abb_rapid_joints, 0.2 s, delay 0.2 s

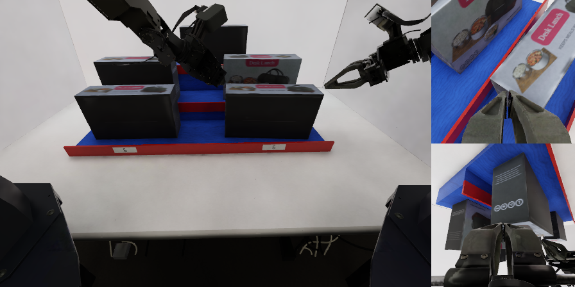R joints -27 3 45 70 54 -131, 355 -276 159, 47 62 -63, -80 60 0, 0. L joints -32 10 37 -123 15 145, 371 -1 165, 51 -60 -62, -83 -54 -16, 0. Camera -95 5 317, 80 1 -60, 1 -100 -1
T_ROB_R: MoveAbsJ [-26.6,3.4,45.3,69.8,54.5,-130.5], vmax, fine, tool0;
T_ROB_R: g_MoveTo 0.0;
T_ROB_L: MoveAbsJ [-31.7,10.0,37.2,-123.5,15.1,145.0], vmax, fine, tool0;
T_ROB_L: g_MoveTo 0.0;

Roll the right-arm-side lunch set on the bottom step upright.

T_ROB_R: MoveAbsJ [-23.7,14.8,42.5,69.7,50.9,-141.4], vmax, fine, tool0;
T_ROB_L: MoveAbsJ [-30.8,20.4,35.1,-124.5,19.0,155.8], vmax, fine, tool0;
